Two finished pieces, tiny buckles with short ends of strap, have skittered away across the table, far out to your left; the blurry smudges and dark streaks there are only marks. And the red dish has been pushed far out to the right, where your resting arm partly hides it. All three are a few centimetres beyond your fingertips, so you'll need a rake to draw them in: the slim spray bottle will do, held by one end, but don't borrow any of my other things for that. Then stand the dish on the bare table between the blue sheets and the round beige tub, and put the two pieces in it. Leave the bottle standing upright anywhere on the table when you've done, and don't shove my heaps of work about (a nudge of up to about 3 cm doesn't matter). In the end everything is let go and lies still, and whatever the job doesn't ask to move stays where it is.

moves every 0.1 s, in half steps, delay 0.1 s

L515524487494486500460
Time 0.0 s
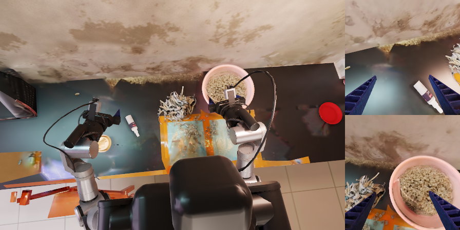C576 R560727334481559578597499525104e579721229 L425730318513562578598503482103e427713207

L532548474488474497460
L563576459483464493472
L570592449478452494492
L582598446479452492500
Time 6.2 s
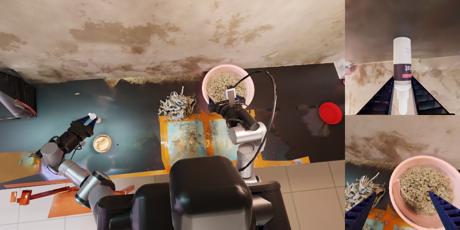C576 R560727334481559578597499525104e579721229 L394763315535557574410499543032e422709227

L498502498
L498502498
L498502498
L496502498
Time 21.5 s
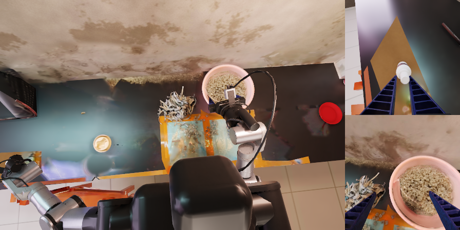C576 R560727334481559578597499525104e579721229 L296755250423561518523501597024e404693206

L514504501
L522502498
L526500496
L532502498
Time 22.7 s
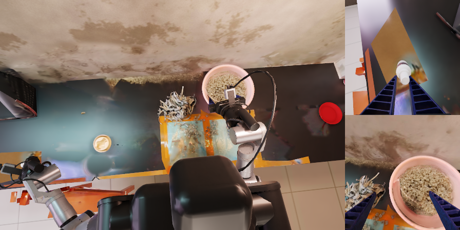C576 R560727334481559578597499525104e579721229 L317756249423561518523501597024e416702190

L551498494
L552498496
L554500496
L544472505500504496490
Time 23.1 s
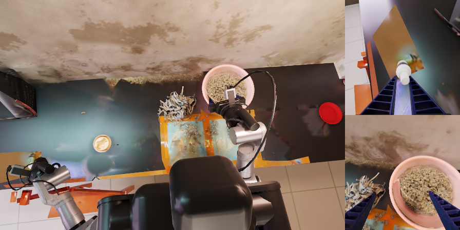C576 R560727334481559578597499525104e579721229 L328756247423561518523501597024e421704185

L531442510498506496490
L550422532498514494490e493488487
L587428549497522488490e495490492
L584436551497520490490
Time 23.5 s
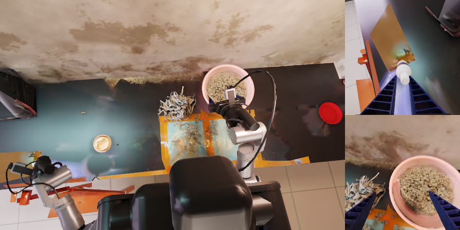C576 R560727334481559578597499525104e579721229 L341744253430567523532500595024e422703182

L567446539497516492490
L548464528498512494490
L531474520500508498490
L515488509
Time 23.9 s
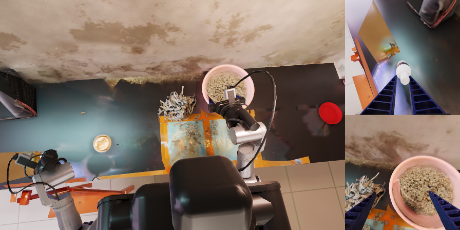C576 R560727334481559578597499525104e579721229 L351736258435570528539500592024e420701182

L504496504
hold
hold
L522498522498508498490
L545498542498516498490
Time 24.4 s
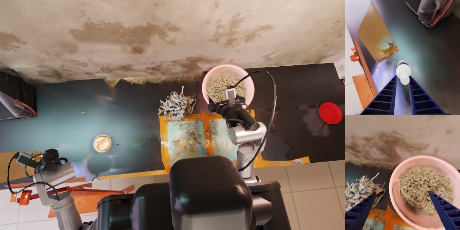C576 R560727334481559578597499525104e579721229 L353736260435571528541501591024e419701183

L575500570498528498490
L592502583498534498490
L601500594498536496490
L605500594498536496490
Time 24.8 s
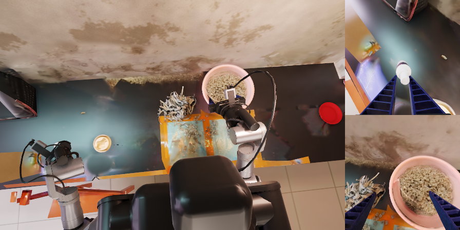C576 R560727334481559578597499525104e579721229 L370736275444573540560501580024e417702188

L603498594498538498490
L603500592496538498490
L606500588498536498490
L608500586498536498490
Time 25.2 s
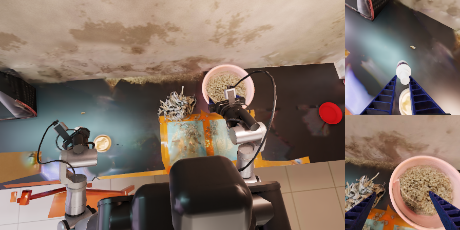C576 R560727334481559578597499525104e579721229 L391736294458574552578501562024e415703198

L617500573496540498490
L624500562496542496490
L629502538494548498490
L635502524494552500490
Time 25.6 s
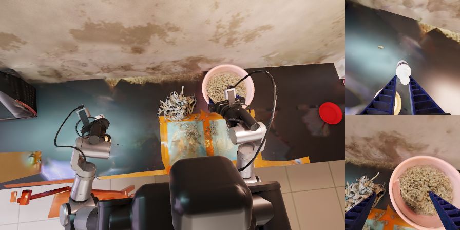C576 R560727334481559578597499525104e579721229 L416736306477577560594501535024e414705209

L636504506494552500490
L637504494494552500490
L635502486494552500490
L635502486494552500490
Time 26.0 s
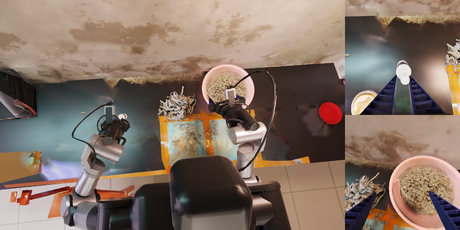C576 R560727334481559578597499525104e579721229 L444737306500580560600501498024e415705215

L636506484494552500490
L638510482494552500490
L625528471482548505490e518496580
L613546464469544512490e528490604
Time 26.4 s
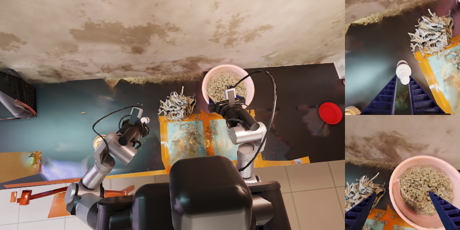C576 R560727334481559578597499525104e579721229 L471740301520584550593500462024e419706226

L585552466469534516490
L569550469471528516490
L540544479481516511490e516486549
L521534494494508504490e492480523
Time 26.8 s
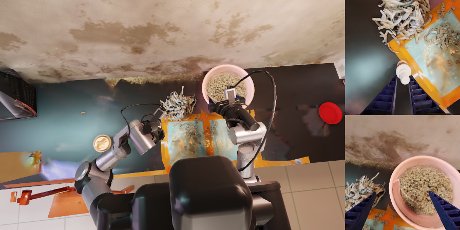C576 R560727334481559578597499525104e579721229 L486750295520594528583499445024e424705240

L500526498
L502518496
L500510498
L500506496e494492506
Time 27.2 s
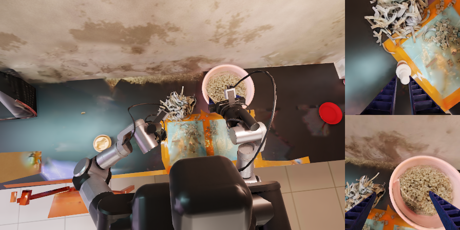C576 R560727334481559578597499525104e579721229 L486754295519594528583500444024e423703242

Le494490506
hold
hold
hold
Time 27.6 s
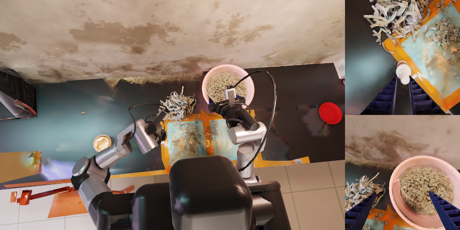C576 R560727334481559578597499525104e579721229 L486754295519594528583500444024e423702242

L500502500500500500514
L500502500500500500508
L500500498500500500506
hold
hold
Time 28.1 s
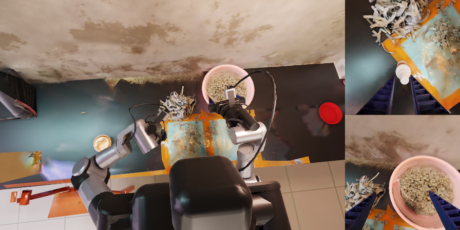C576 R560727334481559578597499525104e579721229 L486754295520594528583499444032e422702242

hold
L493474491500500500524
L487446483500500500524
R473506488496490496460e540492507 L464426493504492500500
R448510474492482493460e549490514 L442420500508484499489e440438501
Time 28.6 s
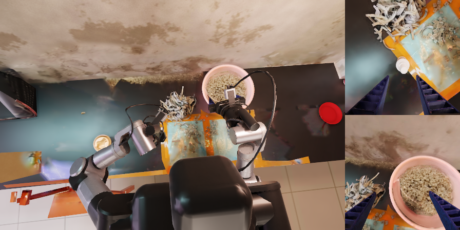C576 R558728333480560577596499526089e581720231 L483745292519594528584499446055e418698241

R411518455487468487471 L410448523516470499488e420434470
R388518447485460487491 L388476544520462500493
R376518442483456485500e514486557 L381494539518456497500
R376520440483456485500e513480571 L378494543518454497500
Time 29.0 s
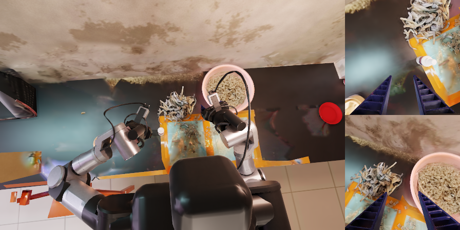C576 R538732323468571563586495550061e584718237 L461738299511589544595504470044e406689233

R378522441483454483500 L379494541518456497500
R378522441483456485500 L376494543518456497500
R376522440483456485500e458474579 L381496539518456497500
R378522441483456485500e454466583 L383496539518458497500
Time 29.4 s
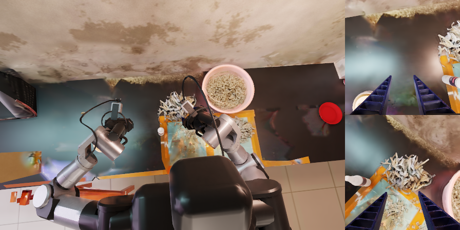C576 R512737310459581541565495576061e578714251 L437736309496582558600503502044e400686221

R388522445485458483500 L408498529512468497500
R386522443483458483500 L426498522508474499500
R409518453487466487500e440460556 L453498516506482498500
R432514467491476489500e462460549 L467500510506488498500
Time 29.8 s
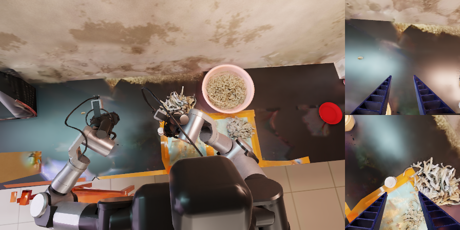C576 R489741298459589519540499591061e567708263 L422735314486577562598501521044e400686216

R459510483495484492500 L484500505502494500500
R467506485496488496500 L494502500
R485504493498494498500e497484518
R494500496e505486516
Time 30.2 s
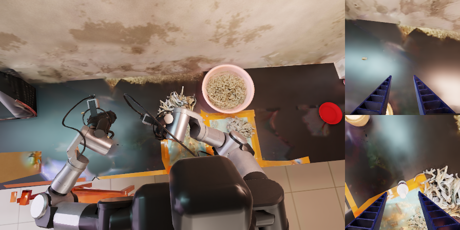C576 R483742295461591513532501595061e562704268 L419735315484576562597501524044e400686216

R502500504
hold
hold
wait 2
R506524498500500500489
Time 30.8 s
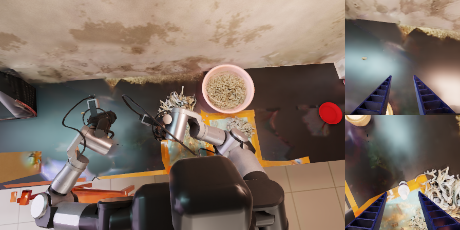C576 R483742295461591513532500595061e563703270 L419735315484577562597501524044e400686216

R512548499500500500489
R518556497498500498494e538502501
R514546495e537492511
R512532501
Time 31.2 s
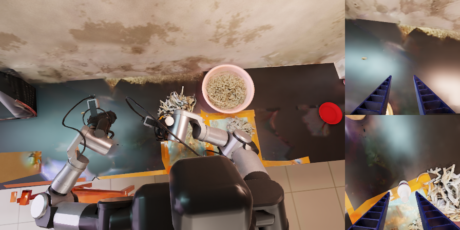C576 R485752295461591513532501595051e567704269 L419735315484577562597501524044e400686216

R508524499
R506514498500500500460
R504506500500502500460e509492509
R502502500500500500464e507490511
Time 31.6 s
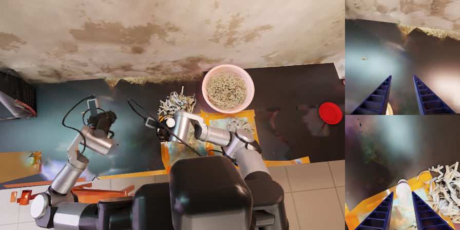C576 R486755295461591513533501594024e570703270 L419735315484577562597501524044e400686216

R502500500502498498477
R500500500502500500477
R500500500500500500477
hold
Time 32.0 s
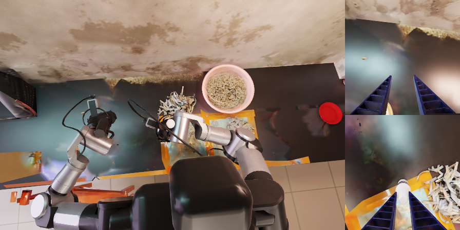C576 R486755295461591513532500595024e570702271 L419735315484577562597501524044e400686216

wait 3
R505470508
R509442515
R521410538506506504490
R537398547506510506490e539444545
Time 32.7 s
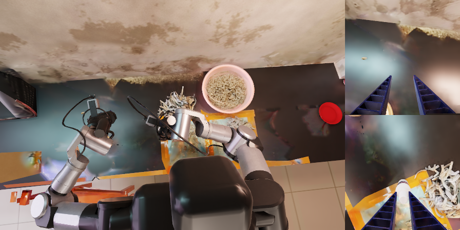C576 R488745297461591513533501594024e574699273 L419735315484577562597501524044e400686216

R563420567511520515490e582458526
R584446583518530521490
R598466578514534521490
R597466576514534523490
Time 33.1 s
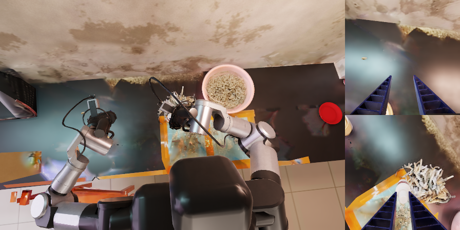C576 R505732312454584529550498586024e590694273 L419735315484577562597501524044e400686216

R601468576516536523490
R605472570514536521490
R612476563515534519490
R618480557515536517490
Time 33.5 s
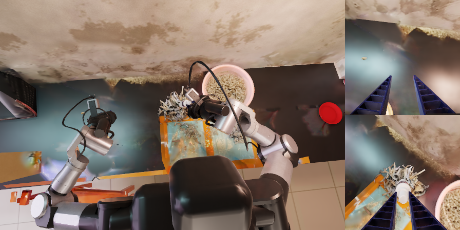C576 R526726327452573549571499571024e608695262 L419735315484577562597501524044e400686216

R625486544511538511490
R628490534508538505490
R628494526508536503490
R629496520508536503490e530506426
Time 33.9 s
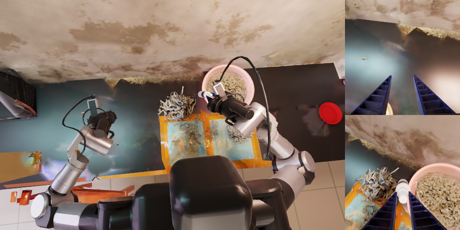C576 R552724335464566565587499549024e619694247 L419735315484577562597501524044e400686216

R631498516508536501490e522508427
R631496516508536503490
R631496514508536503490
R637498516508536501490
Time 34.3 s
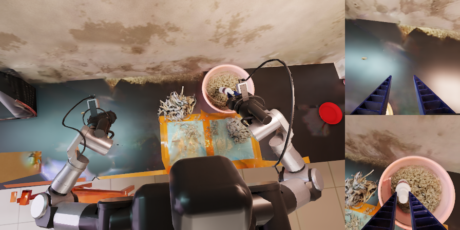C576 R579724338481562576597499525024e624695234 L419735315484577562597501524044e400686216

R634500510508536503490
R634502504508538503490
R633508492506538502490e488520453
R634510484506538500490e483522455
